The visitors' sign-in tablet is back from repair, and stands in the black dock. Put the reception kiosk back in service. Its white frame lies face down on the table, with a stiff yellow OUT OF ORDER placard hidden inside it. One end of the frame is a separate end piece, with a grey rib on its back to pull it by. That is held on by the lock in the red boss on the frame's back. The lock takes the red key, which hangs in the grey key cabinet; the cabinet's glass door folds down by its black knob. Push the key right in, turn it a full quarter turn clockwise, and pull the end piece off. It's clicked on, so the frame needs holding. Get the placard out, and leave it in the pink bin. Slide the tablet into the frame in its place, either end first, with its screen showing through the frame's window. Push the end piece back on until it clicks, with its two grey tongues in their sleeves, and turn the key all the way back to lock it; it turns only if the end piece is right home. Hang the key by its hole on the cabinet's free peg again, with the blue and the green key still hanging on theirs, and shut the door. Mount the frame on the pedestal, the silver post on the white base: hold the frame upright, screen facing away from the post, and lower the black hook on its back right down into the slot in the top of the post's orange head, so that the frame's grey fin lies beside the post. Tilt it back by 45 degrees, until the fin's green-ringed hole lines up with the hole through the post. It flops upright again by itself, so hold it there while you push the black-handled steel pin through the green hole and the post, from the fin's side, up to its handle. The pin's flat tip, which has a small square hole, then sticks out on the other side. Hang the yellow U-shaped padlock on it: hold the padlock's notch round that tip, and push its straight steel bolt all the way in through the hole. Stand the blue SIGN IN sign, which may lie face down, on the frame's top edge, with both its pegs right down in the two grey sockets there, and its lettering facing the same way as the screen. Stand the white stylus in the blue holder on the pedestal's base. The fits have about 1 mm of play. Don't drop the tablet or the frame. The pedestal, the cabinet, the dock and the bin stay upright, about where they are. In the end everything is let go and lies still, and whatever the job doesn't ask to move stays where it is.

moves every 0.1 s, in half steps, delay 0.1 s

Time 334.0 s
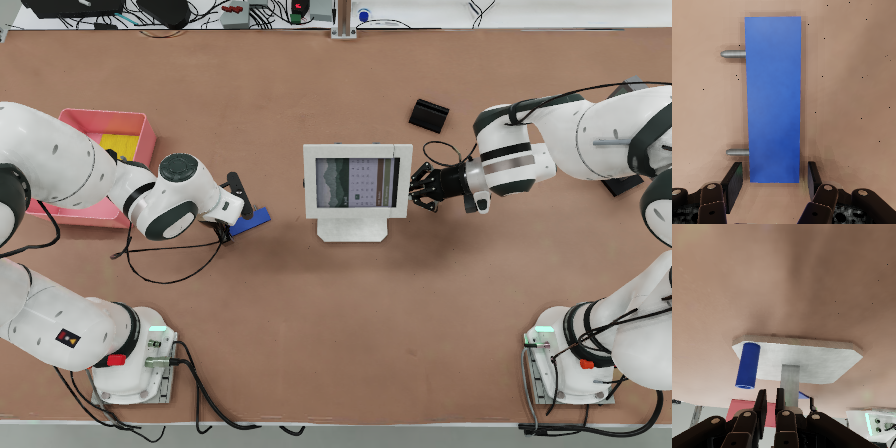C569 R545738366421562502508513401007e614598304 L425759346499600500543500410059e389594300

R580486530520468462505
R578488534520468462500
R578490538520468462507
R578492540520470462500
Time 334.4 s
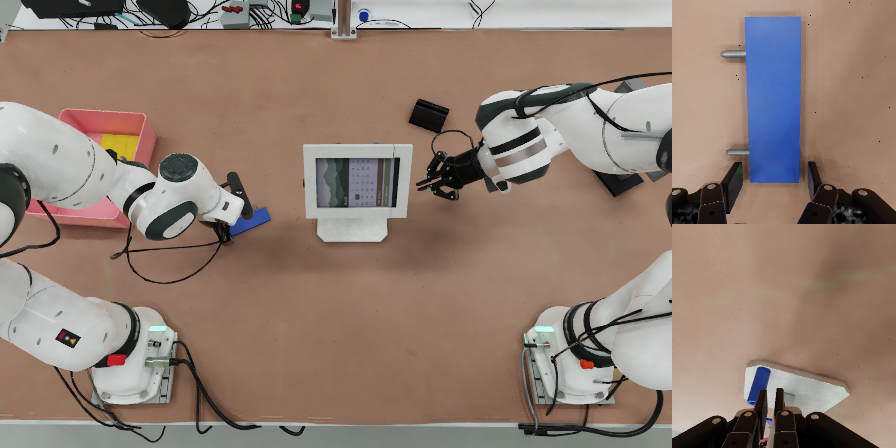C569 R556738371433574499525521405011e619596302 L425759346499600500543500410059e389594300

R578492540522470462507
R578492542522470462500
R578490540522470462507
R578490542520470462500
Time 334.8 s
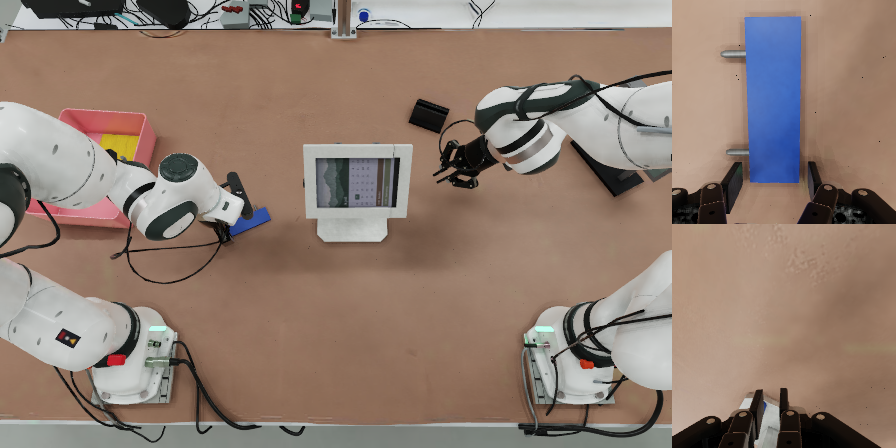C569 R568738377449586500544526414018e621595301 L425759346499600500543500410059e389594300

R578488542520470462507
R578490542522470462500
R578490540522470462505
R576490538522470462500
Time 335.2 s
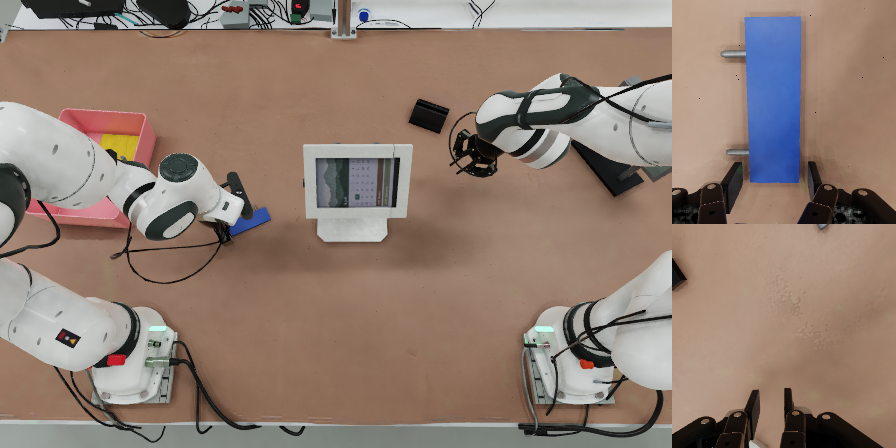C569 R583737386469595505564524427025e623594300 L425759346499600500543500410059e389594300

R578492534522470462500
R576492532522470464500
R576492532522470464500
R576492532522470464500
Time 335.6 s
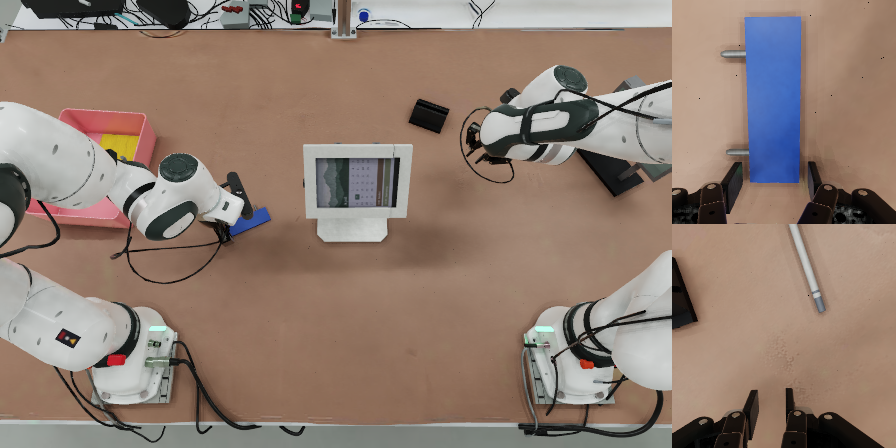C569 R594737392485598512577519439027e624594301 L425759346499600500543500410059e389594300

R570492530522472466500
R560492524520476470500
R548494520516480474500
R528496510510486482500
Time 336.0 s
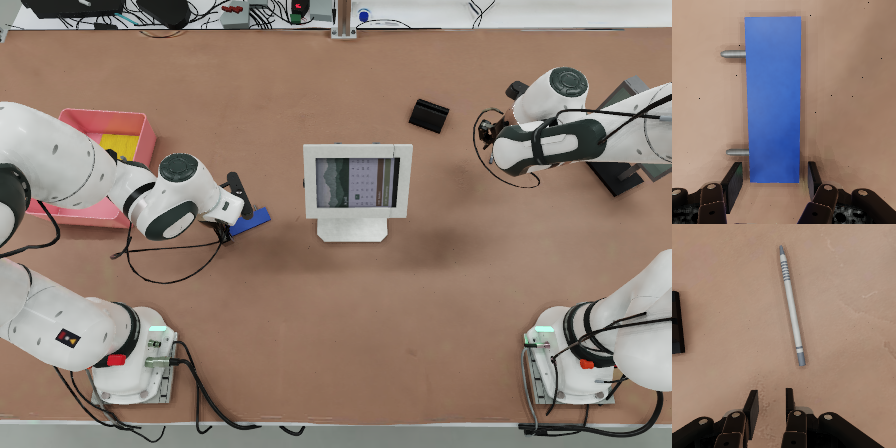C569 R606736398500598522587511452027e626594301 L425759346499600500543500410059e389594300

R522496508508488486500
R520498510508488486500
R520498510508490486500
R520500510508492488500
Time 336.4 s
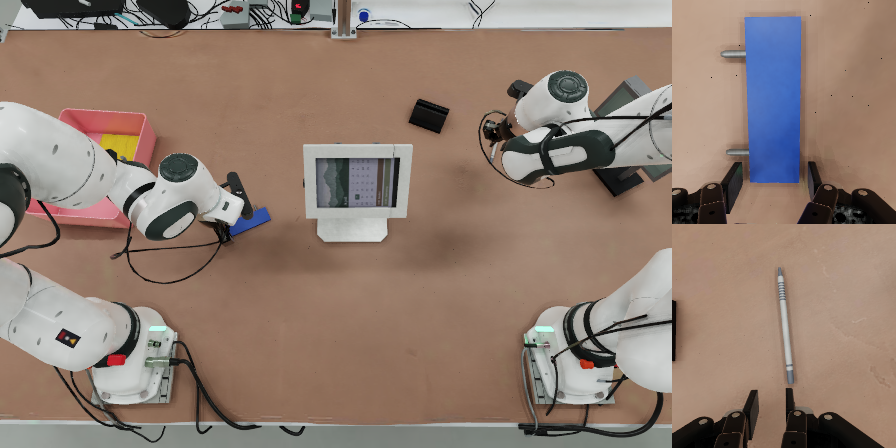C569 R610735400506596527591506459027e626594301 L425759346499600500543500410059e389594300

R518502510508492488500
R518502510506492488500
R518504510506492488500
R518504512506494488500
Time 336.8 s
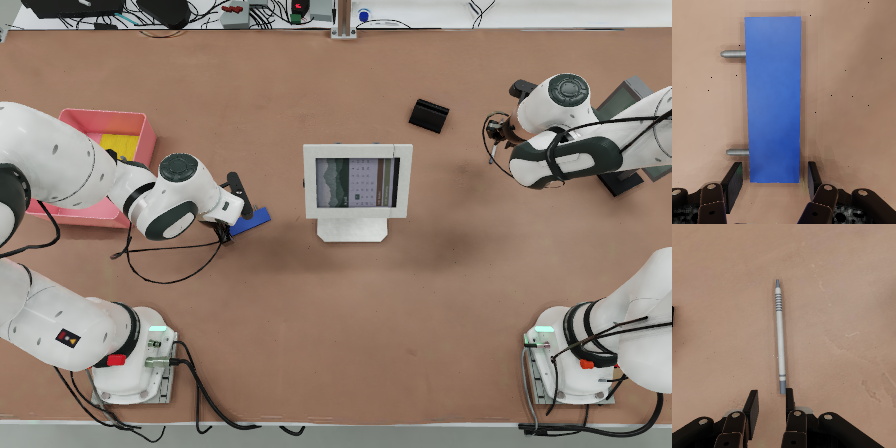C569 R613734401508595530593504463027e627594301 L425759346499600500543500410059e389594300

R512504510506496490500
R508506508504498492500
R504508506502498494500
R502508506502498494500
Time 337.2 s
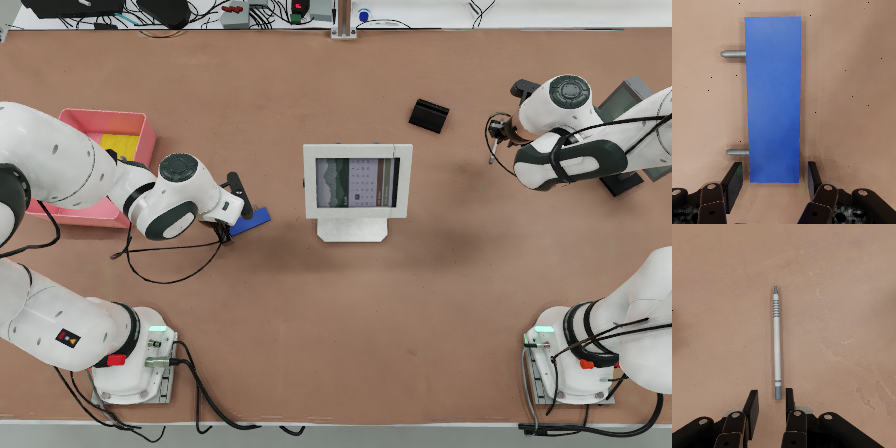C569 R614734402509595531593503464027e627594301 L425759346499600500543500410059e389594300

R504508506502498494500
R504508506502498494500
R504508506502500494500
R504506506
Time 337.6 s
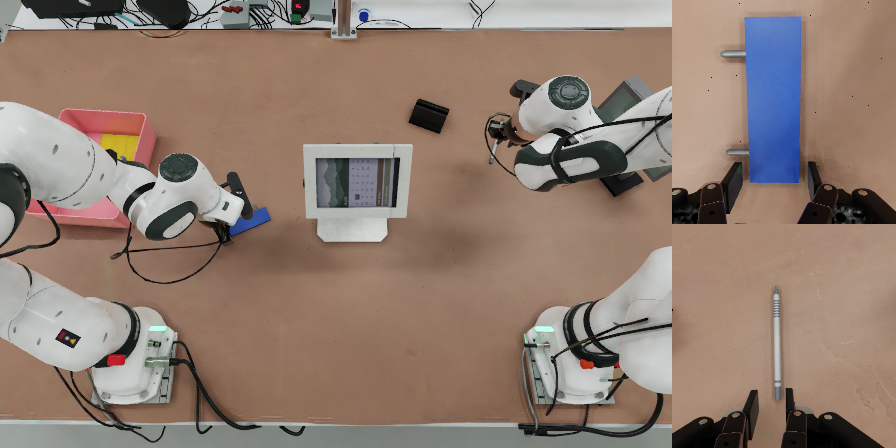C569 R614735402510594532594502465027e626594301 L425759346499600500543500410059e389594300

R502504506
R502500506
R500496506
R500496506
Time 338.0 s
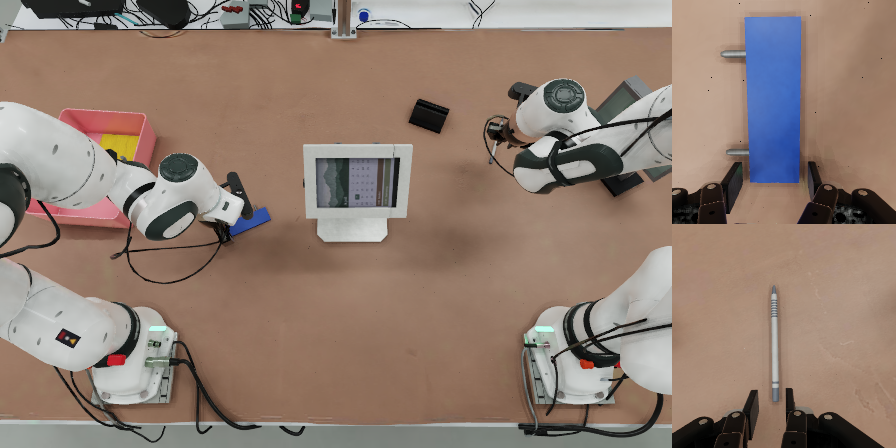C569 R614736402512594532593501464027e625594302 L425759346499600500543500410059e389594300

R500496504
hold
hold
hold
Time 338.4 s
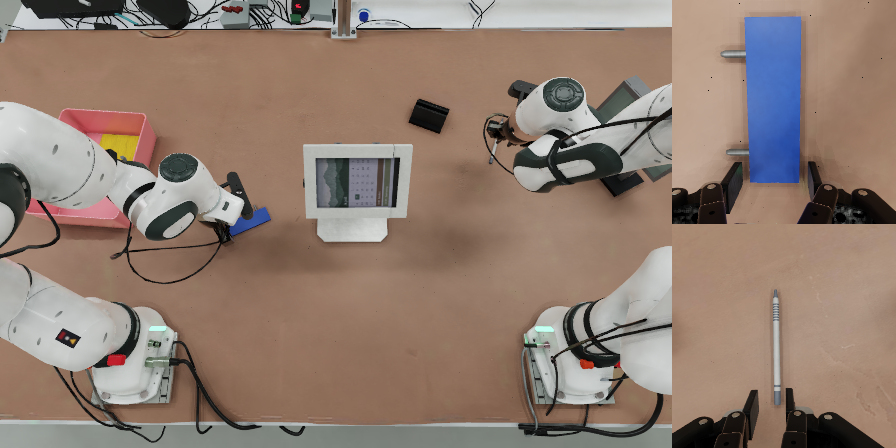C569 R614735403512594532593501464027e624595302 L425759346499600500543500410059e389594300

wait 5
R504526506
R504552514
R506574522
R506584530
R506572528
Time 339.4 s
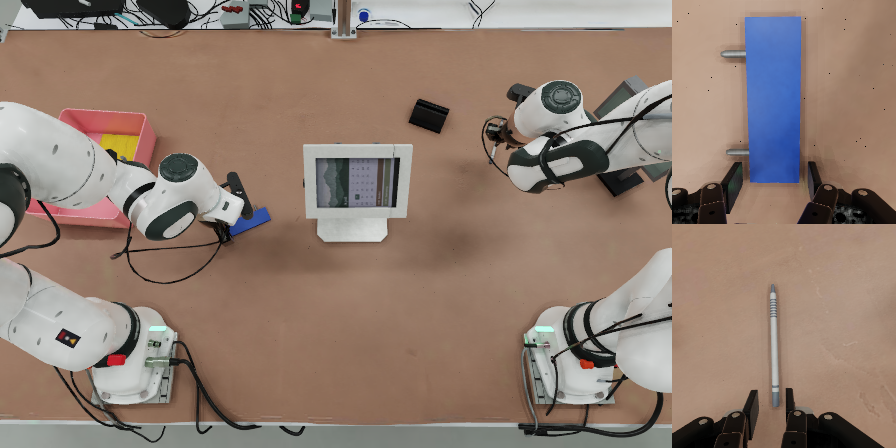C569 R615742404511594531593501463027e620597307 L425759346499600500544500410059e389594300

R506562528
R502548528
R500538524
R500530522
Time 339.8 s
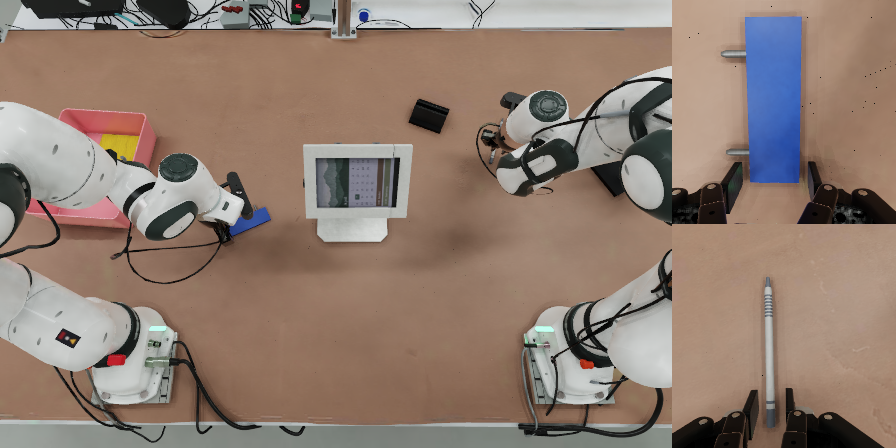C569 R616751406513594531593499463027e615603314 L425759346499600500544500410059e389594300

R500520518
R498516516
R498516514
R498516514
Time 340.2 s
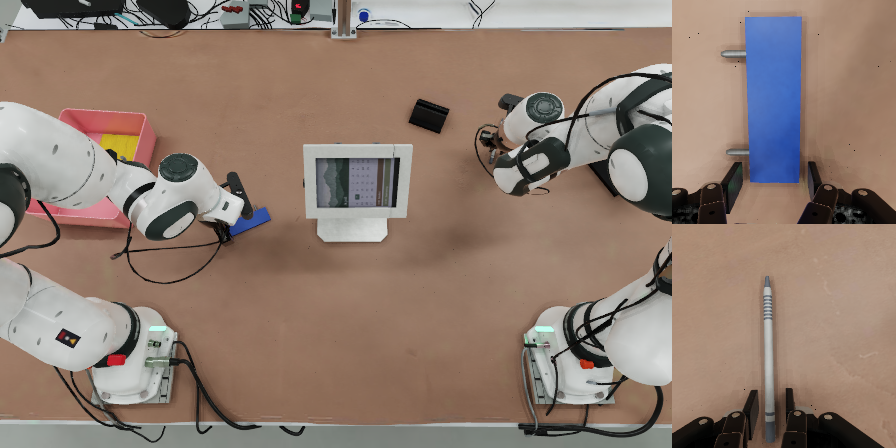C569 R616753408513594531593499463027e614605318 L425759346499600500544500410059e389594300

R498514512
R498512512
R498512510
R498510510
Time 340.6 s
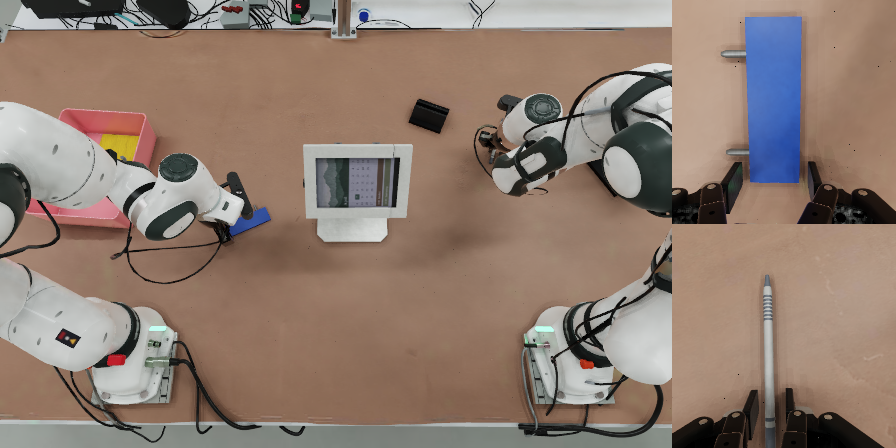C569 R617755408513594531593499463027e613606319 L425759346499600500544500410059e389594300

R498510510
R498508510
R498504508
R498502508
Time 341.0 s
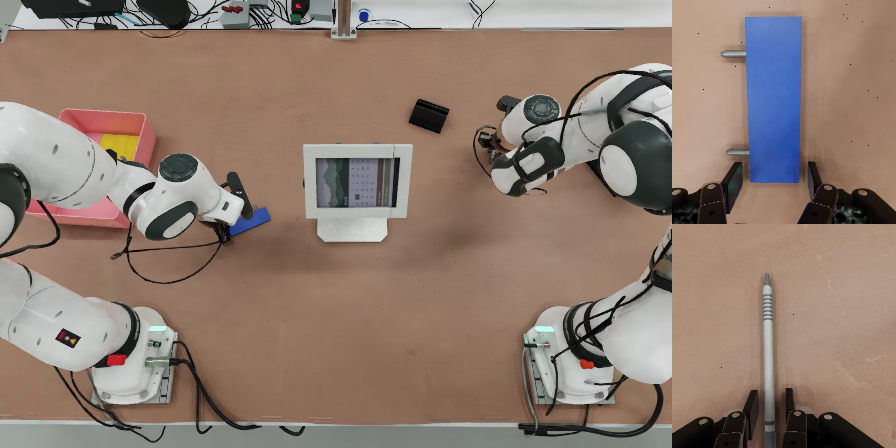C569 R617757409513594531593499463027e613607320 L425759346499600500544500410059e389594300

R496500508
R496500506
R498502504
hold
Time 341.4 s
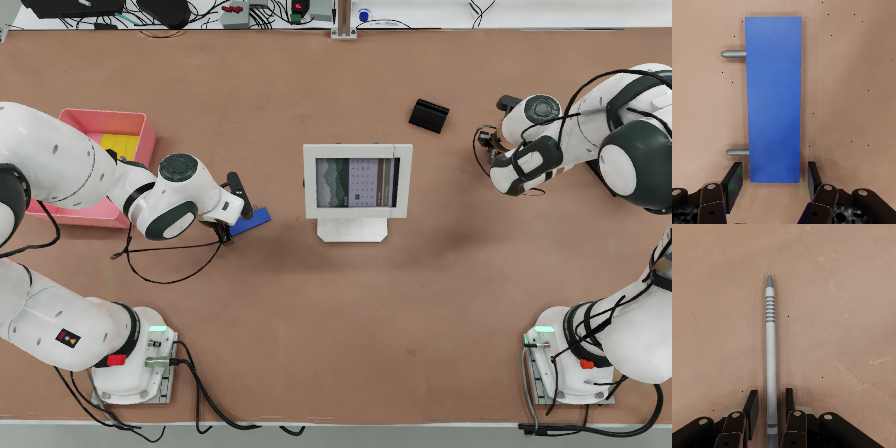C569 R616756409512594532593500464027e613607321 L425759346499600500544500410059e389594300

hold
hold
hold
hold
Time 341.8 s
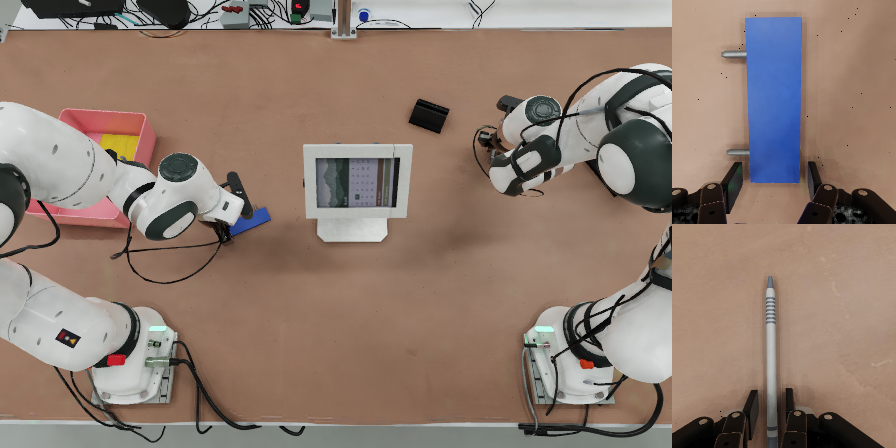C569 R616757410512594532593501464027e613608321 L425759346500600500544500410059e389594300

hold
R500498500500498500473
R500498500500498500473
R500498500500498500473
R500498498500500500489
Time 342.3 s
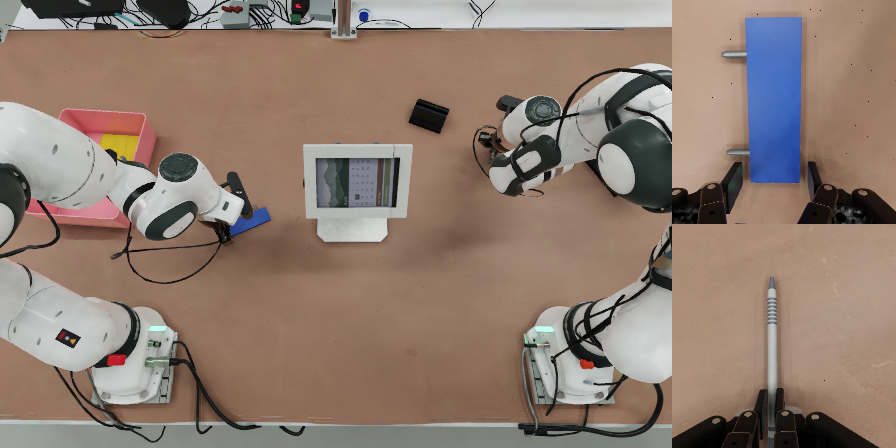C569 R616757410511594532594501465008e613608321 L425759346500600500544500410059e389594300

R500498498500500500492
R500498498500500500492
R500498498500500500492
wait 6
R500492498
R500484498
R498456498
R498428496
R476410486488502506492
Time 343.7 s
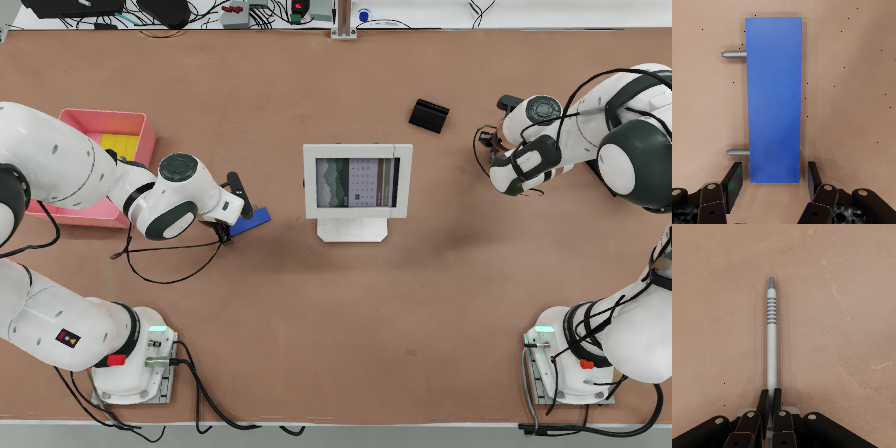C569 R617755411512594533594501465008e614606319 L425759346499600500544500410059e389594300

R456404470478504512493
R434410460468506520493
R420416460464508526493
R432434470470506522493
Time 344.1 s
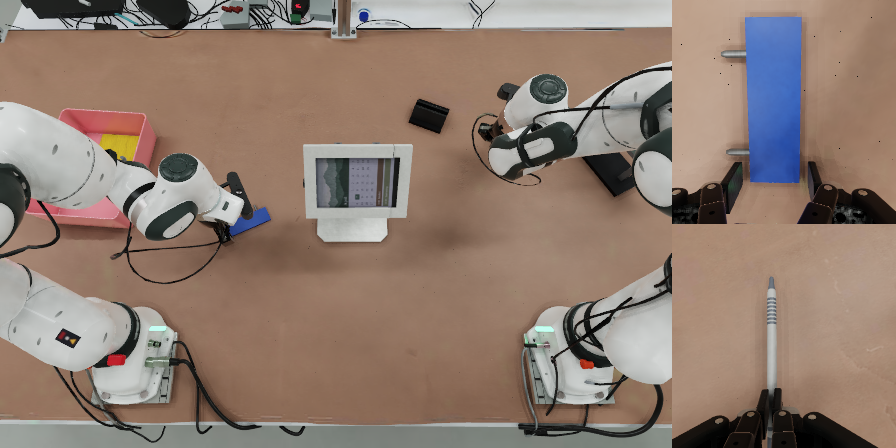C569 R609744406506598521592502461008e619600312 L425759346499600500544500410059e389594300

R432444472470506522492
R432452472468508522493
R438460474470506518493
R432456476470506520493
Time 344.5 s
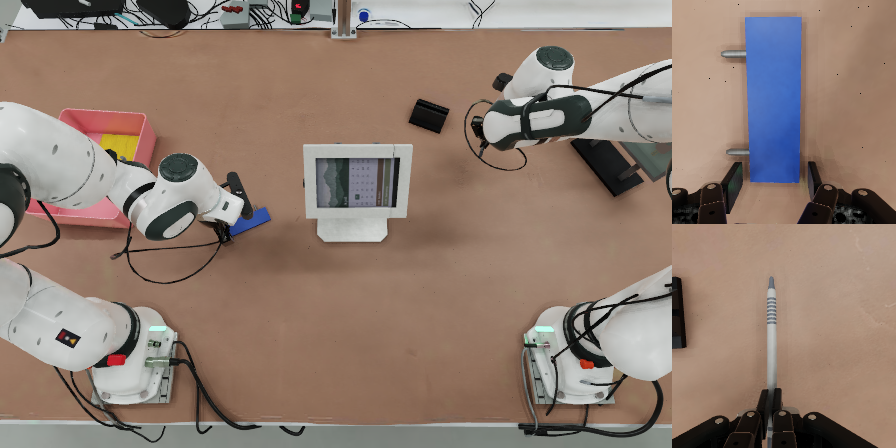C569 R599738401496600505590506458008e623597309 L425759346499600500544500410059e389594300

R426450474466508522493
R436454478470506520493
R432450478470508520493
R428448476468508522493
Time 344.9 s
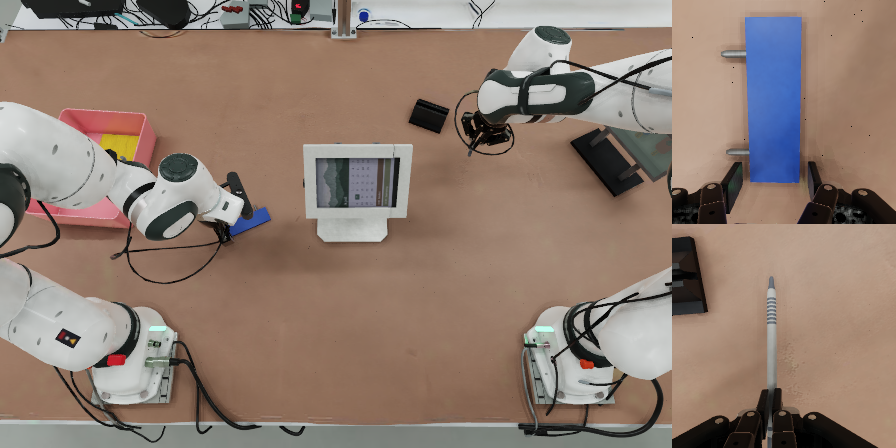C569 R590733398488599492588507454008e624597309 L425759346499600500544500410059e389594300

R436456478470506520493
R432456480468506520492
R428458480466508520493
R436468484470508518493
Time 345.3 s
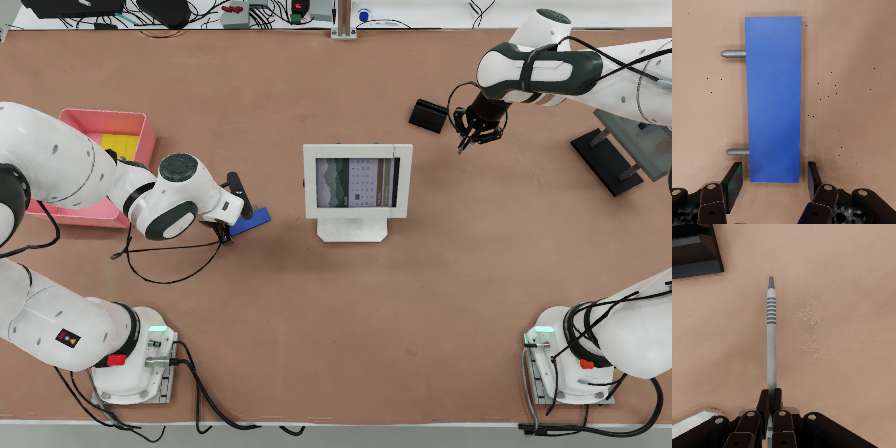C569 R581726392477595479586509449008e624597309 L425759346499600500544500410059e389594300

R430470486468508518493
R426470484464508520493
R434474488466508516493
R430472490466508516493
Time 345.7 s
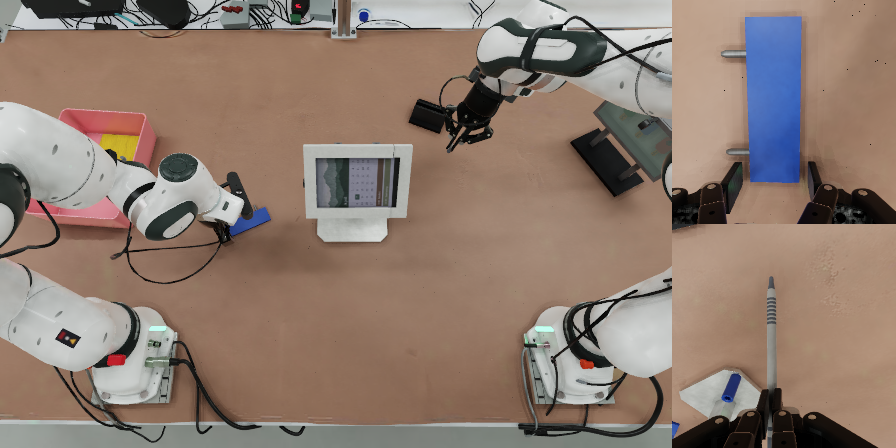C569 R569719387465586464583511445008e623599312 L425759346499600500544500410059e389594300

R426468488462510518493
R434472490466510514493
R430468488464510516493
R426466486462510516493
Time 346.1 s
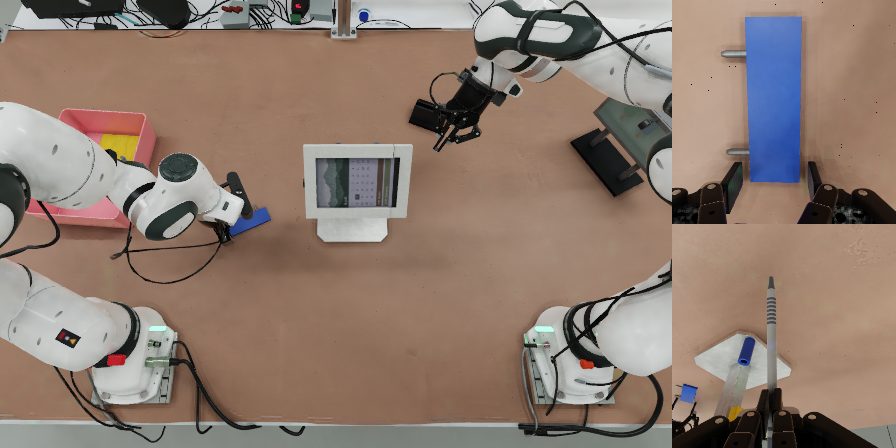C569 R561714384457578455580511441008e621601315 L425759346499600500544500410059e389594300

R436470488466510514493
R434468488466510514493
R430466486464510516493
R426462482460510516493
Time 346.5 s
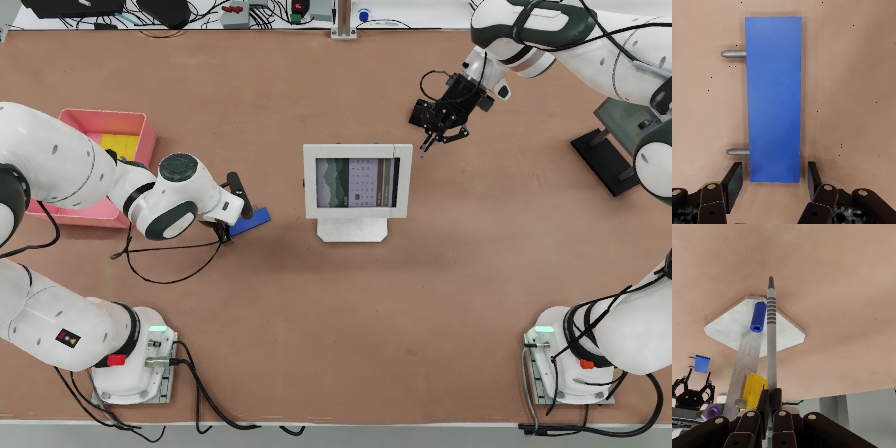C569 R550708380446564445576509436008e620604319 L425759346499600500544500410059e389594300

R428462482460508516493
R436468486464506514493
R446474490468506512493
R452476492470506510493
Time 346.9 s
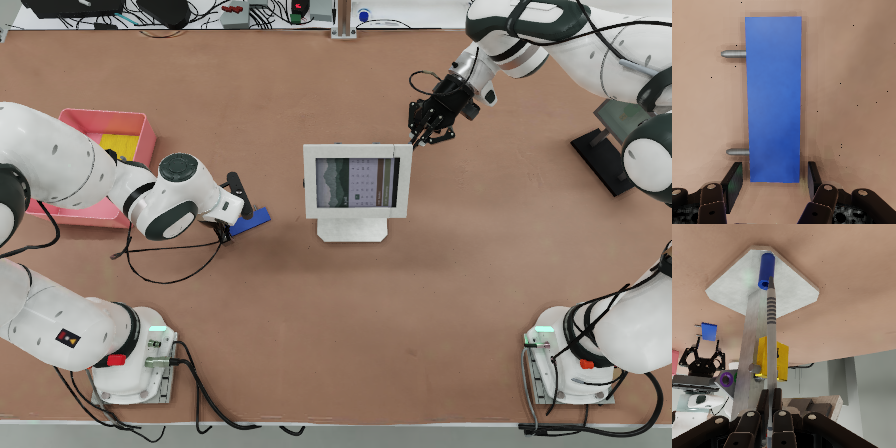C569 R541703376440551439574507433008e618606322 L425759346499600500544500410059e389594300

R454476494472506510493
R456478494474504510493
R460482494474504508493
R470504498478502506493
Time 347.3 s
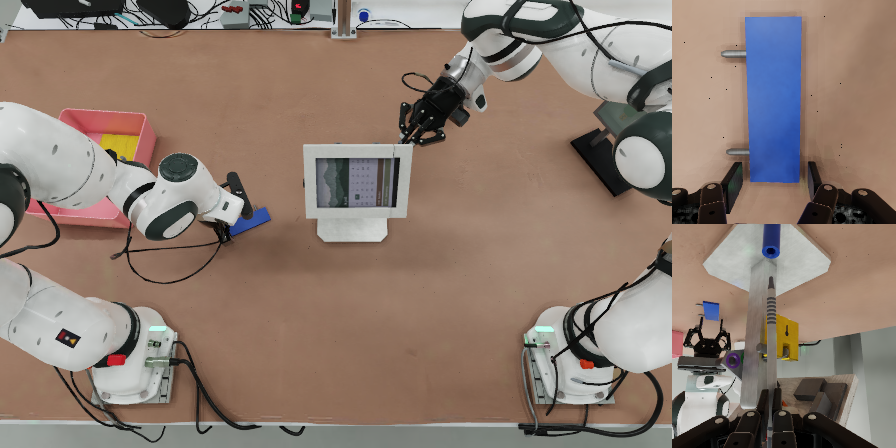C569 R534700373435540436571504430008e617608324 L425759346499600500544500410059e389594300

R478522502482502502492
R486530506486502500493
R490530508488500500492
R492526508490500500493
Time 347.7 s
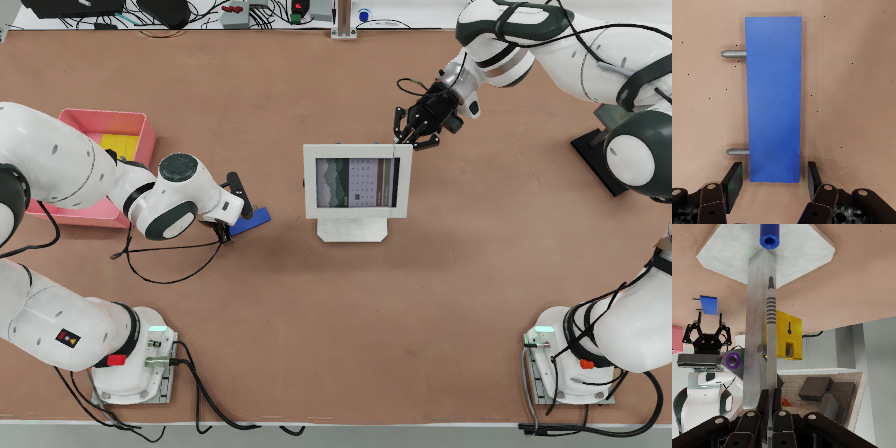C569 R532703372434536434571501429008e616610326 L425759346499600500544500410059e389594300

R492522510492500502493
R492520510494500502493
R492520510
R494522510
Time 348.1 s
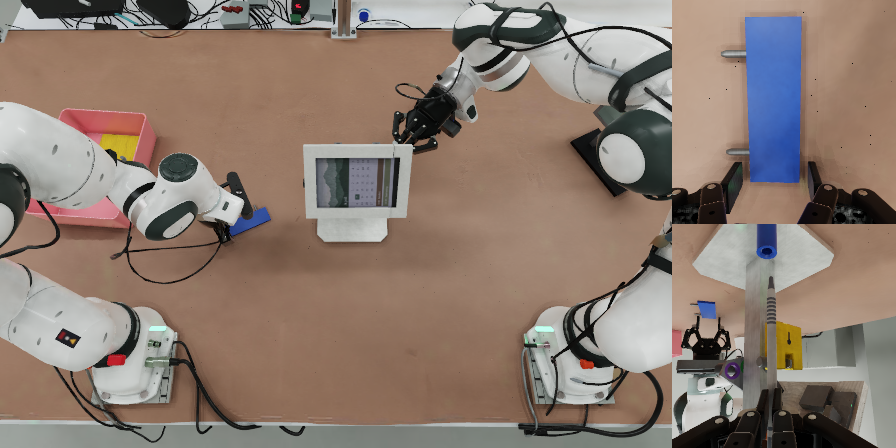C569 R532706372434536434571500429008e615612328 L425759346499600500544500410059e389594300

R492520510
R492516510
R492512510
R492508510
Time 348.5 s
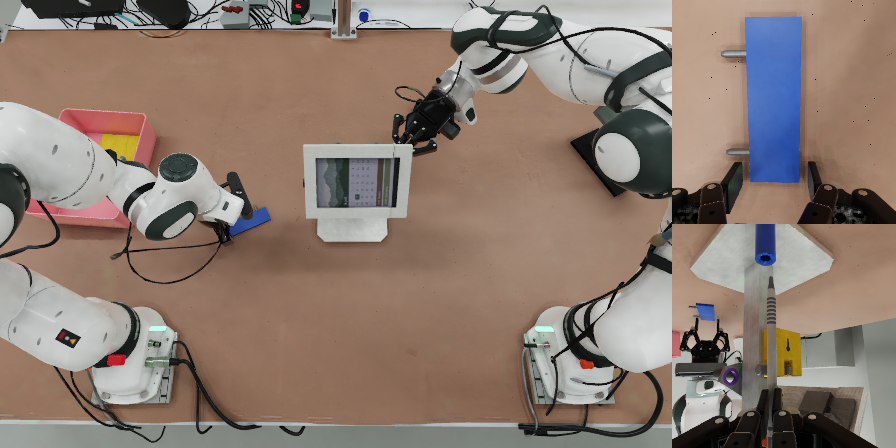C569 R532708372434535434571500430008e615613329 L425759346499600500544500410059e389594300

R492506512
R492504512
R492504510
R492506510
